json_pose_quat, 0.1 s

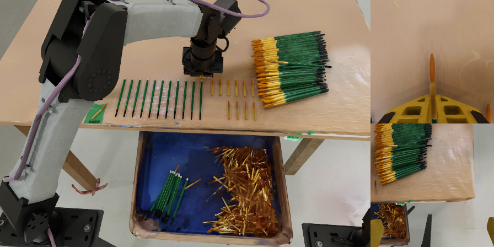R 270 -355 311, 46 0 -89, 0 -100 0, 94. L 423 11 18, 32 1 -95, -1 -100 -2, 4. Camera -85 2 561, 53 7 -84, 7 -100 -4
{"right": {"position": [0.270, -0.355, 0.311], "rotation": [0.002, 0.972, 0.000, 0.236], "gripper": 0.094}, "left": {"position": [0.423, 0.011, 0.018], "rotation": [0.008, -0.987, 0.008, -0.161], "gripper": 0.004}}

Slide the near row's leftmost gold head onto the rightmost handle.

{"right": {"position": [0.270, -0.354, 0.311]}, "left": {"position": [0.419, 0.011, 0.014], "rotation": [0.012, -0.988, 0.001, -0.154], "gripper": 0.000}}
